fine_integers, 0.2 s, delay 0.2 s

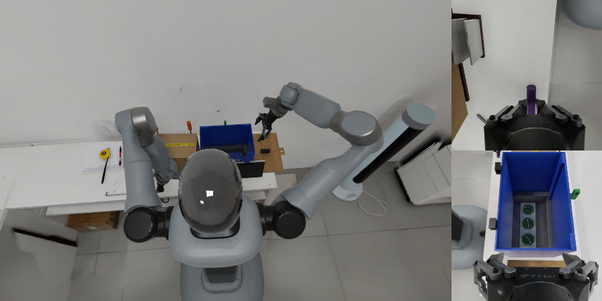R 495 -208 302, -1 41 -91, 100 2 0, 101. L 316 341 17, -2 36 -93, -100 -5 1, 16. Camera -182 -24 1323, 49 -2 -87, -4 -100 0
49455,-20774,30211,-19680,-20105,-4211,10086,31577,34140,1664,-20732,19803,3905,1584

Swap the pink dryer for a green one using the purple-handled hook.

49460,-20769,30220,-19667,-20113,-4222,10167,31875,33957,1491,-20601,19841,3759,2936
